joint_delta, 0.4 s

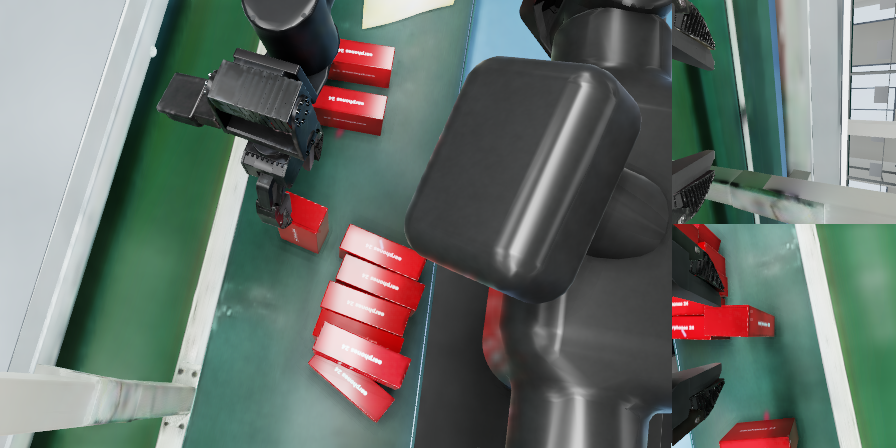R joints 87 -130 -82 -132 -179 -3 -82, 286 -91 157, -10 3 -99, -20 -98 -1, 61. L joints 21 10 53 -160 33 65 -36, 374 339 279, 93 -24 -27, -25 -97 2, 82. Camera 183 174 994, 5 -26 -96, -98 -19 0

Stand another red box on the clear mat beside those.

R532474464511500473476501
